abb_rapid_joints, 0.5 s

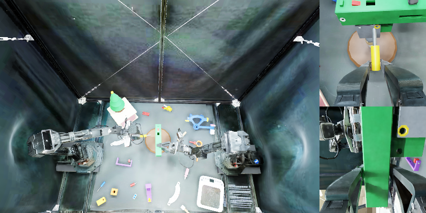R joints -2 14 51 10 -68 85, 47 5 172, 20 98 2, 2 2 -100, 36. L joints 25 -19 51 -55 17 69, 106 115 164, 7 -76 -64, -100 -6 -3, 13. Camera -217 19 1256, 44 -1 -90, 1 -100 2
T_ROB_R: MoveAbsJ [-2.3,14.3,50.8,10.1,-67.6,85.1], vmax, fine, tool0;
T_ROB_R: g_MoveTo 35.8;
T_ROB_L: MoveAbsJ [24.9,-19.0,50.8,-54.6,17.3,68.7], vmax, fine, tool0;
T_ROB_L: g_MoveTo 13.0;

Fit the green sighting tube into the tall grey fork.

T_ROB_R: MoveAbsJ [-3.8,14.3,50.7,9.4,-67.5,85.5], vmax, fine, tool0;
T_ROB_R: g_MoveTo 0.0;
T_ROB_L: g_MoveTo 0.0;
